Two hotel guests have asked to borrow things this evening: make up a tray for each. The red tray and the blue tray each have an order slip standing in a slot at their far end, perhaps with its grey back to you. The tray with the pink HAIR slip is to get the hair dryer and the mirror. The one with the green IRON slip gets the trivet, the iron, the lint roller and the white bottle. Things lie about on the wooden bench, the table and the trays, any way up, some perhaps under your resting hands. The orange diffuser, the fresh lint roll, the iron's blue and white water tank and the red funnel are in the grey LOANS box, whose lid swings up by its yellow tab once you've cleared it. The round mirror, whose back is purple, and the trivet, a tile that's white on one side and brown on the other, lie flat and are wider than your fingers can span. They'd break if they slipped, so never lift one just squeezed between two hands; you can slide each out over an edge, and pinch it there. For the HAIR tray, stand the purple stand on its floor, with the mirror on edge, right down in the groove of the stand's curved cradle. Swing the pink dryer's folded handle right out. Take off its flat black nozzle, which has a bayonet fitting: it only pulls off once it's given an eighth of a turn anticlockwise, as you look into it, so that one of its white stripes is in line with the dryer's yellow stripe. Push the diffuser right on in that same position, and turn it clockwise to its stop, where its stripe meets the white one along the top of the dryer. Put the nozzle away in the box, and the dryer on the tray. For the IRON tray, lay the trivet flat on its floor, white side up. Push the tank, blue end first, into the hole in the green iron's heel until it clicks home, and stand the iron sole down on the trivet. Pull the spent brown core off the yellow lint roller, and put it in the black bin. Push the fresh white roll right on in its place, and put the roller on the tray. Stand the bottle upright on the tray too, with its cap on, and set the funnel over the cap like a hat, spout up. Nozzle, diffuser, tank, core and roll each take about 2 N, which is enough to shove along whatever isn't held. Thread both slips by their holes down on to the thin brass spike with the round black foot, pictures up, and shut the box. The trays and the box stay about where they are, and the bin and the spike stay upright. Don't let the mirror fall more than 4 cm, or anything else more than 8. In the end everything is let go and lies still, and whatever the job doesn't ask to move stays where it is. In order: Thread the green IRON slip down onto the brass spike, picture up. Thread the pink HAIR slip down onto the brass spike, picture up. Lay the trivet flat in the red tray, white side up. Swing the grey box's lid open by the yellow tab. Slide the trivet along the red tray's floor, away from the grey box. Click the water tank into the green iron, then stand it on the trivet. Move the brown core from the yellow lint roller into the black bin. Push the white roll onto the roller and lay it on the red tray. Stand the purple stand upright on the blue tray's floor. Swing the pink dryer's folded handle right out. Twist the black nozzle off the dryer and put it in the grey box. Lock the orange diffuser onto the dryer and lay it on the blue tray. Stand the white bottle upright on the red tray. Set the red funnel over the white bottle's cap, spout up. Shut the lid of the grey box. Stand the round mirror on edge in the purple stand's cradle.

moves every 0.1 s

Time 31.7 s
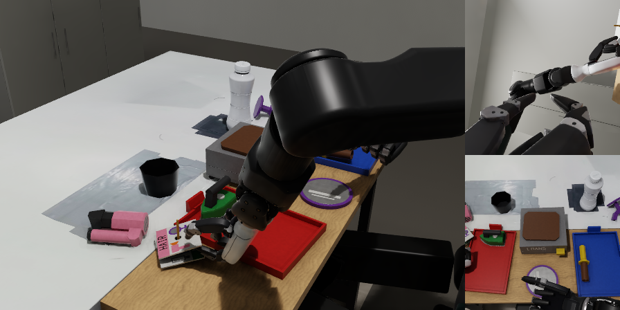C528 R556598458428468438470594487019e639614527 L486630418412535532543588522019e524544362

R488500520520494507505 L520489495
R488500520520494507506 L522487493503498497500
R487499520520494507506 L516488488507494494500
R487500520520494507505e483454534 L506490488510491491500
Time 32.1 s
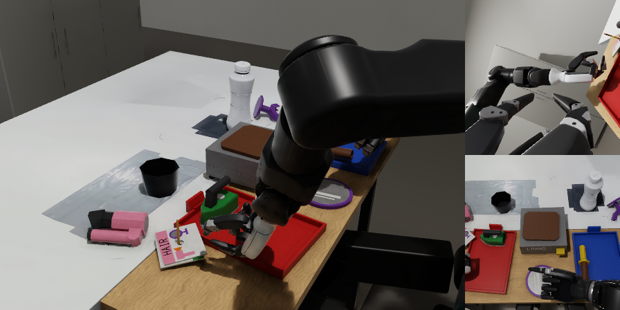C528 R552599464437480425462592507022e635603537 L493626416413539531547583529019e526540358

R487500520520494507500e482449534 L499492491512490489500e507493485
R486498523521495507505 L495494492512489489500e506496488
R485496524520495507505 L494495491511488490500
R488498520520493505505e485454519 L495495492512488491500
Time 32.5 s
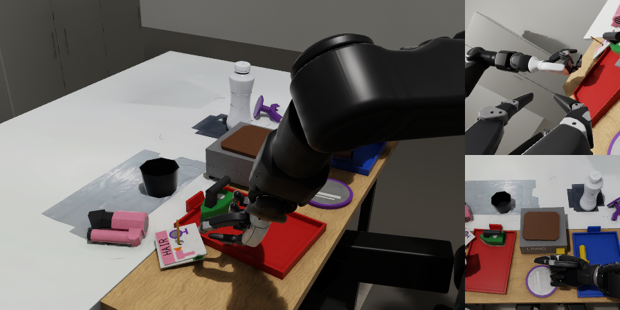C528 R548601471444497417455585527025e629588546 L492622414415547524553568551019e528539353

R488499519520493505505e484451518 L496497492512488491500
R486496521520493506505 L497500491511487490500
R485494521520493506500 L497500492511486490500
R486497519520493505505e485456507 L498500494511487491500
